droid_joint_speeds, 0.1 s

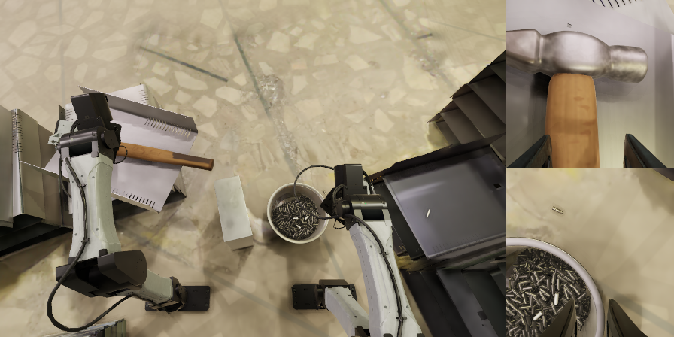R joints 0 71 64 -69 10 38, 243 -262 167, 24 -18 -95, -63 -77 -2, 22. L joints 14 102 109 -61 -27 -64, 410 407 286, 40 56 -73, 91 -19 36, 48. Camera 67 -17 881, 40 1 -92, -1 -100 -1

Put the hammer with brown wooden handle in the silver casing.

[0.60, 0.20, -0.13, 0.13, 0.12, 0.76, 0.78, 0.00, -0.06, 0.06, -0.08, 0.04, 0.02, 0.46]
